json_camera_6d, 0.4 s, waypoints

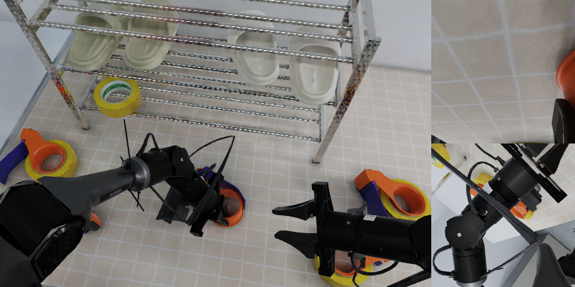R 114 134 562, -77 3 63, 10 99 8, 34. L 17 171 755, 50 61 61, 33 -79 52, 8. Camera 768, 0 -55 -84
{"right": {"position": [0.114, 0.134, 0.562], "rotation": [0.624, -0.131, 0.770, 0.103, 0.991, 0.085], "gripper": 0.034}, "left": {"position": [0.017, 0.171, 0.755], "rotation": [-0.801, 0.053, 0.596, 0.332, -0.788, 0.518], "gripper": 0.008}}

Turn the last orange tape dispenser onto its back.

{"right": {"position": [0.114, 0.134, 0.563], "rotation": [0.623, -0.125, 0.772, 0.094, 0.992, 0.085], "gripper": 0.035}, "left": {"position": [0.014, 0.170, 0.760], "rotation": [-0.805, 0.050, 0.591, 0.327, -0.794, 0.512], "gripper": 0.036}}
